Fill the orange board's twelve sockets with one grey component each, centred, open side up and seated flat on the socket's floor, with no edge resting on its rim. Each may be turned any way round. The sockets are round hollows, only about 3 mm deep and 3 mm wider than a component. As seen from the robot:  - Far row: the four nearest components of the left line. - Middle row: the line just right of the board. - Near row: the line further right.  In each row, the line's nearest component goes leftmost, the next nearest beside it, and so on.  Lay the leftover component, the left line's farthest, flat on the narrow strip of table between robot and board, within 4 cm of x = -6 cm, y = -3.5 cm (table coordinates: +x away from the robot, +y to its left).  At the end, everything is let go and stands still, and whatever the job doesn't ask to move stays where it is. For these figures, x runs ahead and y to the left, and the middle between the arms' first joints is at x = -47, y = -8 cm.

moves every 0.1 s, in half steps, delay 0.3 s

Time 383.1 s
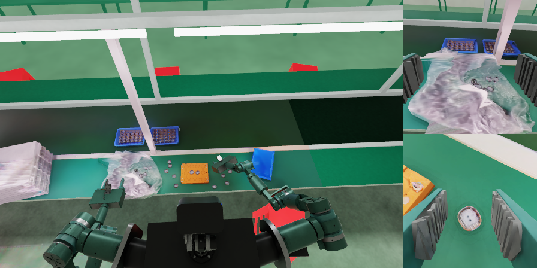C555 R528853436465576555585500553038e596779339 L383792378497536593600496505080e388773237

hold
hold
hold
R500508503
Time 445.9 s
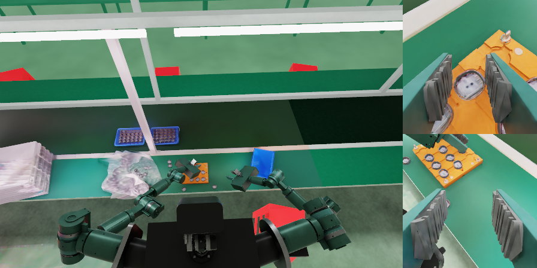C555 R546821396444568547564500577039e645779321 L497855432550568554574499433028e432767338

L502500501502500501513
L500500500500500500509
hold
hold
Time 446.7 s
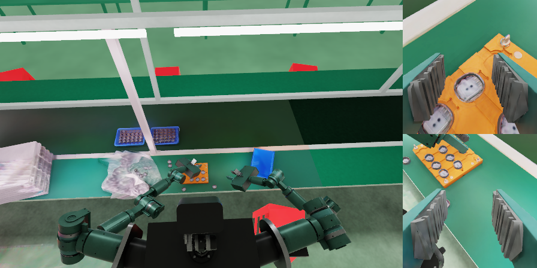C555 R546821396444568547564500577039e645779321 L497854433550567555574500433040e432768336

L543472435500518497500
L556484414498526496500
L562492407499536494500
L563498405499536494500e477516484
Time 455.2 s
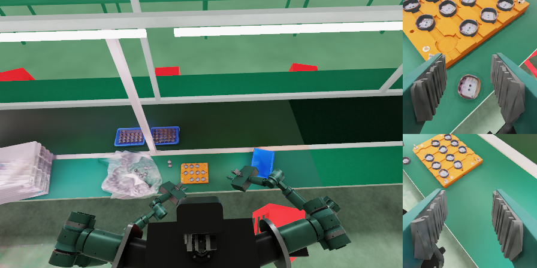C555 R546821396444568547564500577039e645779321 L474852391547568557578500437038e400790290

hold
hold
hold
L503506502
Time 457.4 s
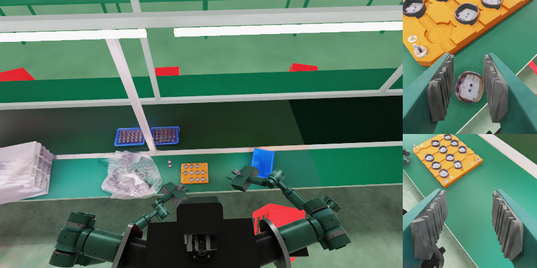C555 R546821396444568547564500577039e645779321 L476858391546569557578500437025e401790293

L500484500
L500466500
L499438512
L497414523501502498490
L500454553e482496557
L503500581504502498490
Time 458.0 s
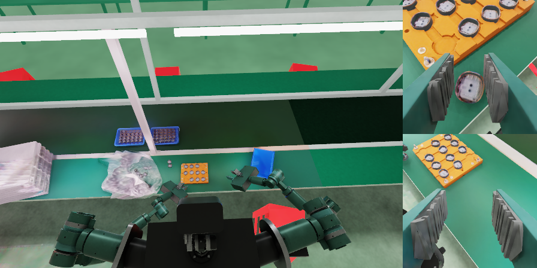C555 R546821396444568547564500577039e645779321 L475850392545569557578500438025e400790295

L505526562
L510538536
L508532516
L504520508
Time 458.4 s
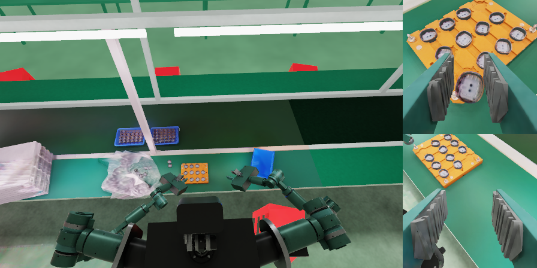C555 R546821396444568547564500577039e645779321 L476846406547567558577501437025e398789304

L504514505
L503508502
hold
hold
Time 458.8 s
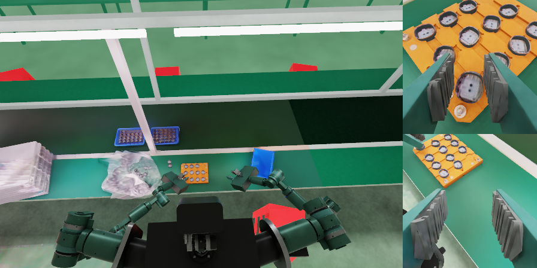C555 R546821396444568547564500577039e645779321 L477852407547567557577500436025e400788308

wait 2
L502504501
L504508501
L503508500
L500506500499500502490
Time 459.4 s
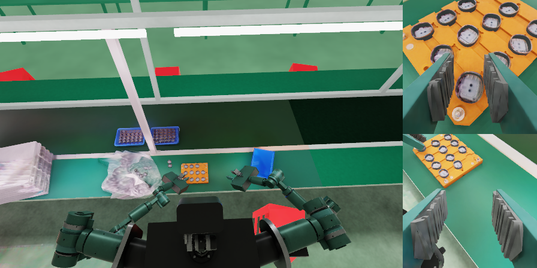C555 R546821396444568547564500577039e645779321 L477853407547567557577500436025e401788308

L500506500496498502490
L500504500
L500502500
hold
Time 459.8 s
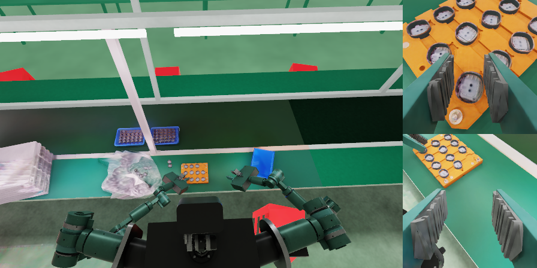C555 R546821396444568547564500577039e645779321 L478855407546568557577500436025e402788309

hold
hold
L500500500500500500514
L500500500500500500513
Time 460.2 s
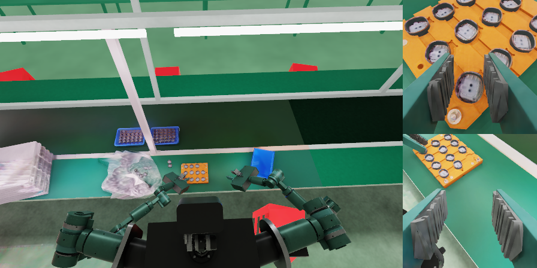C555 R546821396444568547564500577039e645779321 L478855407546568556577500437025e403788309

L503500500500500500509
hold
hold
hold
L499486502
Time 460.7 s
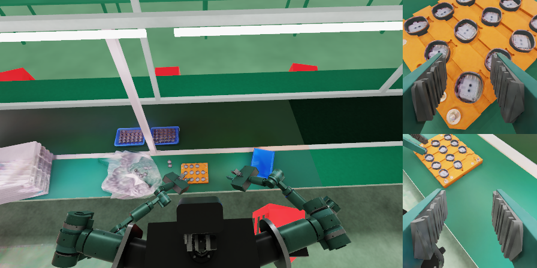C555 R546821396444568547564500577039e645779321 L478855407546568556577500437038e402788309

L496470502
L474462528500494500500
L448464551499488502500
L431476566499480502500
L423486577500474500500
L419494582502472501500
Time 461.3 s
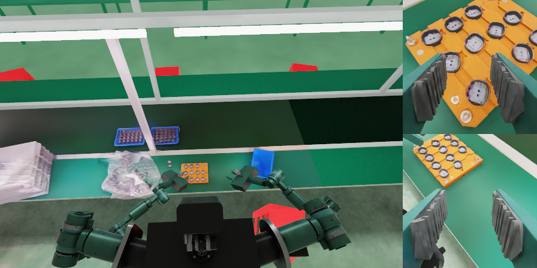C555 R546821396444568547564500577039e645779321 L473848413543569558580500440038e401787311

L422500581502472501500
L432508574500478500500
L442514569500482500500
L460518552500488500500
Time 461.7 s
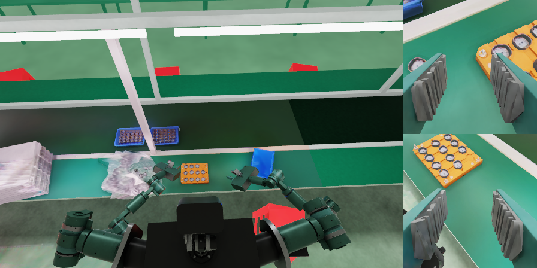C555 R546821396444568547564500577039e645779321 L455847430530569566591500459038e400785318

L480524535500494500500
L494520521
L500514510503500500500
L501510506
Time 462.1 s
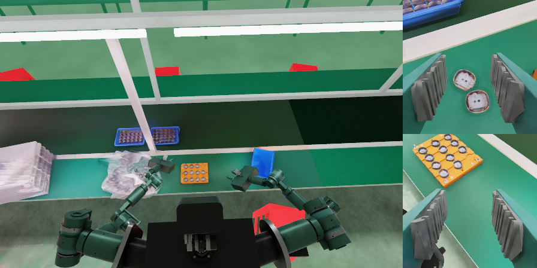C555 R546821396444568547564500577039e645779321 L446851441524569568595500468038e402783325

L500508503
L502504501
hold
hold
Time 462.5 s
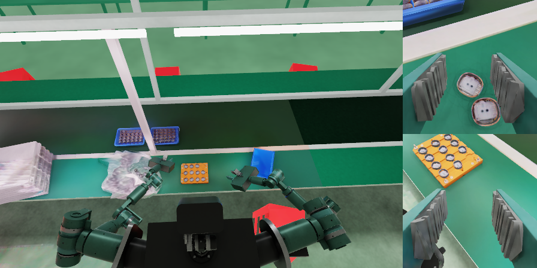C555 R546821396444568547564500577039e645779321 L446853443524568569595500468038e403781327

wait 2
L500508503
L501514506
L502516504
L503514502
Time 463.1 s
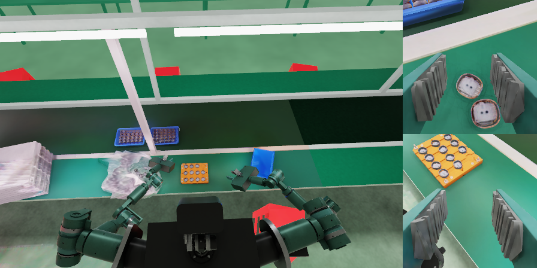C555 R546821396444568547564500577039e645779321 L446854443524568569595500468038e404781328

L502512501
L502508501
L500504500
hold
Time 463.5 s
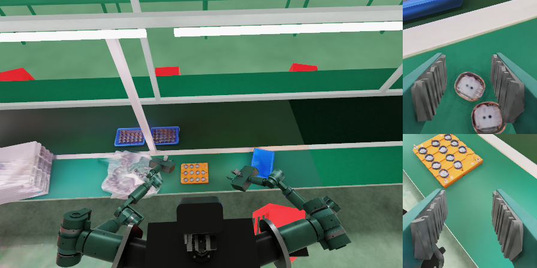C555 R546821396444568547564500577039e645779321 L446857444524568569595500468038e406780329

hold
hold
L500500500500498500463
L500500500500498500463
L500500500500500500473
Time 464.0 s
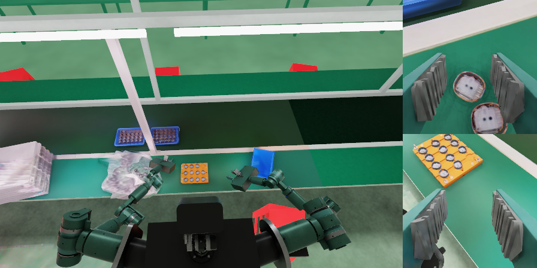C555 R546821396444568547564500577039e645779321 L446858444524568569595500468038e406780329

L500500500500500500473
L500500500500500500473
L500482500
L501466498
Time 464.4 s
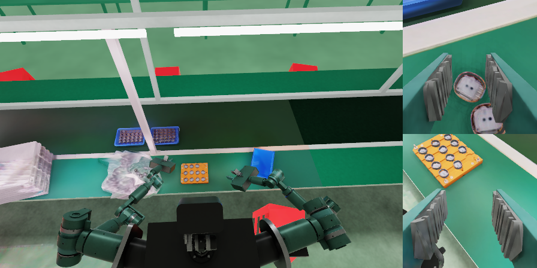C555 R546821396444568547564500577039e645779321 L446858444523568569595500468028e406780329

L514446478500502500490
L527430458500506500490
L544448433500508500490
L561468411500510500490
